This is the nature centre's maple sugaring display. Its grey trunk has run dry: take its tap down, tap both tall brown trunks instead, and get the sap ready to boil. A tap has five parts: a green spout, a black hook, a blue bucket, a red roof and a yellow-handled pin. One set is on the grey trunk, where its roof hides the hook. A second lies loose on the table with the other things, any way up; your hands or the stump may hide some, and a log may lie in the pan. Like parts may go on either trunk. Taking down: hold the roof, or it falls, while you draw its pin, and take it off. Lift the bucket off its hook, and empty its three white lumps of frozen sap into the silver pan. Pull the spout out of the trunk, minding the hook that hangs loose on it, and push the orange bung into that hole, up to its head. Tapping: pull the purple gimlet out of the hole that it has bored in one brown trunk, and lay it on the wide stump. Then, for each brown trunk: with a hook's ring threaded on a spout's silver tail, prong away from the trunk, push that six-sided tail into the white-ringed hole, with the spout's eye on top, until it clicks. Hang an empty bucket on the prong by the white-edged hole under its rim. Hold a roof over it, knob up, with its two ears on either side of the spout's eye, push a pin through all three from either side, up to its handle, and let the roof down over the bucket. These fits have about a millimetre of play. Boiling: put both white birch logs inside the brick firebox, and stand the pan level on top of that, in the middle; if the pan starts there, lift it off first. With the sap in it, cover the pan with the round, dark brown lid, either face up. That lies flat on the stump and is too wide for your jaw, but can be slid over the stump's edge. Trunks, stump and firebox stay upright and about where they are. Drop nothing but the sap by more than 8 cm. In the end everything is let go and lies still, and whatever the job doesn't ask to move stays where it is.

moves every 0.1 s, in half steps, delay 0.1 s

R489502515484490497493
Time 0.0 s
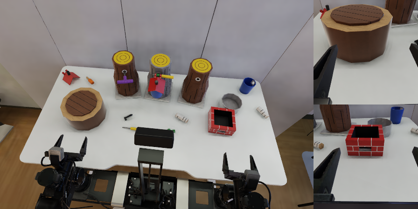C557 R586684315510499599599502490097 L419686332507500600600499493096

R476502530469480494493
R456508550453468488486
R441512561446460480489
R445522561448466480484
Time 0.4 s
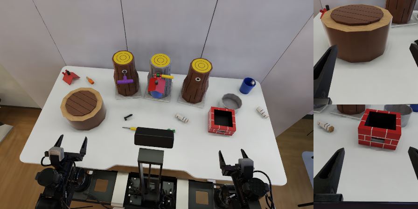C557 R579686321494523597600494507083 L419686332507500600600499493096

R445518541468474483489
R415524541466460475494
R394522559457452465480
R398520577450458458481
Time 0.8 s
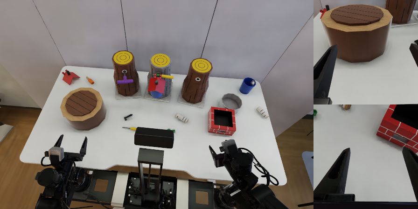C557 R568691331481550585594483531066 L419686332507500600600499493096

R407506594451462462487
R419492611453468466500
R430504622454472472500
R432522624452470478500
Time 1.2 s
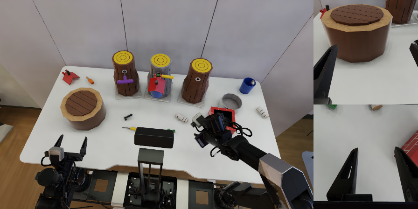C557 R551693348479580556575476562049 L419686332507500600600499493096

R447544611453474484500
R458556598457476489500
R472546571469482492500
R482534552482490495500
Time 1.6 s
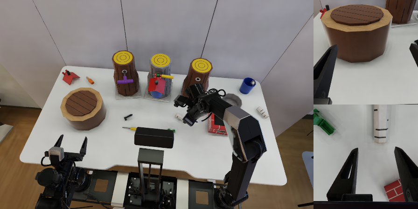C557 R541702366482595524559491581049 L419686332507500600600499493096

R490512527492496501500
R495500514
R498496504
R498496504
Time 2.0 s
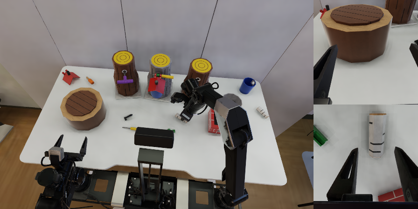C557 R539705370482597516556496583049 L419686332507500600600499493096

R498496504
R498496504
R500496502
hold
hold
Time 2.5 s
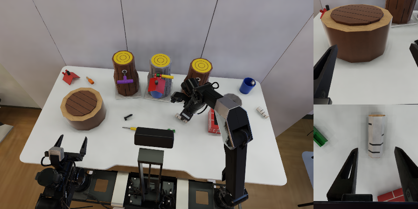C557 R539705371482597517556496583049 L419686332507500600600499493096

R498512502502500504500
R498522506503500510500
R502538502499500512500
R504548502497500510500
R500544498497500506500
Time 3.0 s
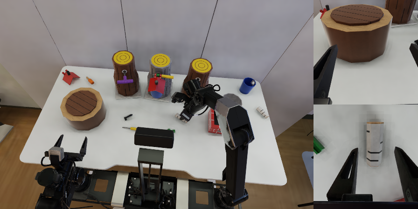C557 R538708373474595519556498583049 L419686332507500600600499493096

R496538496
R496534496
R496532498
R498524496498500498460
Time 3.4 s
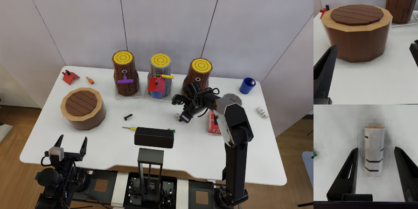C557 R538714374472594519556500583049 L419686332507500600600499493096

R500514494498500498460
R500508494498500498466
R500506494498500498477
R500506494498500498477
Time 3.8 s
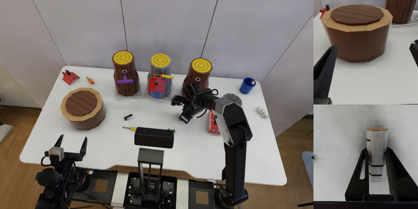C557 R537715374472594519556500583023 L419686332507500600600499493096

R500506496498500500477
R502490496
R504474498
R504456500
R499442508
R499444508506500502490
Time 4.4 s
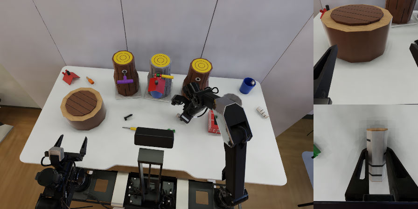C557 R538712372474595515556502583023 L419686332507500600600499493096

R499452508506500503490
R498470506
R500482506
R500490504
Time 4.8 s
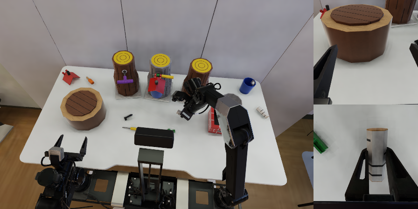C557 R538706372473595517556501583023 L419686332507500600600499493096

R500490504
R500490504
R500490504
R500492504
R500494504
R500498502
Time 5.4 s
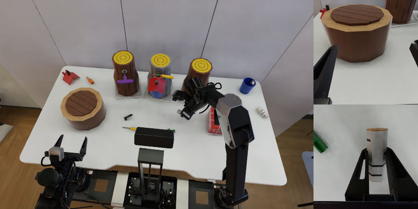C557 R538705373472594518556501583023 L419686332507500600600499493096

hold
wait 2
R514486499498510498490
R528472496498520498490
R552442498500538498490
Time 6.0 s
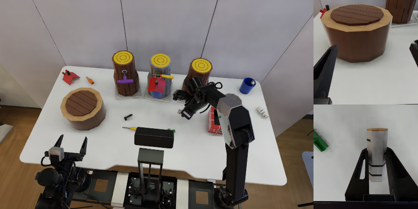C557 R539704372474595518559502580023 L419686332507500600600499493096

R570422494502550498490
R588414495502558498490
R598416492502566498490
R606458491500572498490
